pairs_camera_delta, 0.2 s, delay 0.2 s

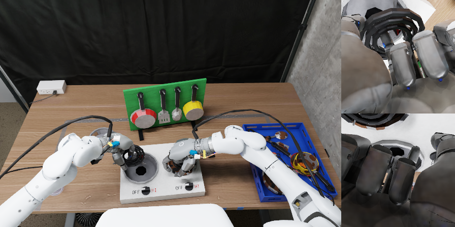R 8 232 1007, -17 79 59, 78 48 -41, 22, tips -61 -147 231, -57 -176 231, -30 -144 134, -9 -147 130, 10 -154 122. L -167 191 983, -6 77 64, 16 -63 76, 27, tips -61 150 223, -60 188 225, -30 153 127, -9 155 123, 10 161 115. Camera 1013, 0 -66 -75

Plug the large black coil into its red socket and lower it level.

R: position x=+0 y=-1 z=+1 rotation rx=+0.1 ry=+0.0 rz=+0.1 grip=+3 index index_x=+0 index_y=+0 index_z=+0 middle middle_x=+0 middle_y=+0 middle_z=+0 | L: position x=-62 y=-62 z=+23 rotation rx=+0.7 ry=+0.2 rz=-1.0 grip=-27 index index_x=+0 index_y=+0 index_z=+0 ring ring_x=+0 ring_y=+0 ring_z=+0
